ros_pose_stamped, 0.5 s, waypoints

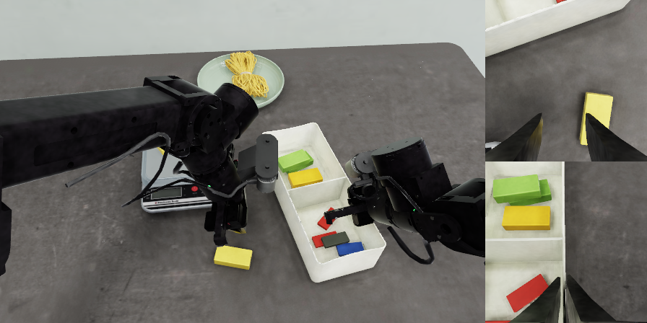R 301 -196 60, 67 12 -74, 18 -98 0, 5. L 276 -2 69, -4 -31 -95, -99 16 -1, 35. Camera -73 29 609, 65 -6 -76, -10 -100 0
right_pose: {position: {x: 0.3011, y: -0.1963, z: 0.0596}, orientation: {x: -0.928, y: -0.083, z: -0.362, w: 0.034}}
right_gripper: {position: 0.0048}
left_pose: {position: {x: 0.2759, y: -0.0022, z: 0.0685}, orientation: {x: 0.638, y: -0.754, z: 0.106, w: 0.116}}
left_gripper: {position: 0.0352}

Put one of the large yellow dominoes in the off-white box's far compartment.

right_pose: {position: {x: 0.3010, y: -0.1962, z: 0.0596}, orientation: {x: -0.928, y: -0.082, z: -0.362, w: 0.034}}
right_gripper: {position: 0.0000}
left_pose: {position: {x: 0.2433, y: 0.0187, z: 0.0585}, orientation: {x: 0.590, y: -0.790, z: 0.093, w: 0.135}}
left_gripper: {position: 0.0342}
